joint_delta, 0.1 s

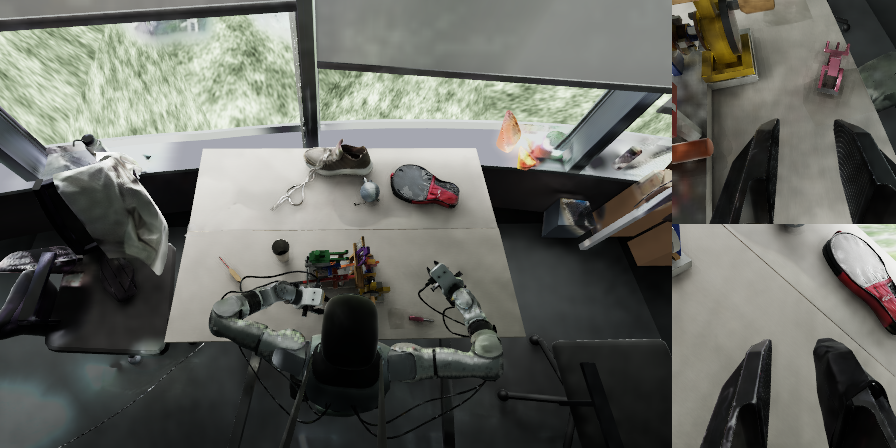R joints -33 -107 63 -5 65 -26 14, 304 -260 145, 79 40 -47, 59 -70 41, 23. L joints -62 86 -88 -24 -46 -14 -35, 168 55 84, -6 -84 -54, -99 11 -5, 29. Camera -92 37 1154, 46 1 -89, 7 -100 2

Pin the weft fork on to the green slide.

R506477505474513517429499 L492408504522520531487501
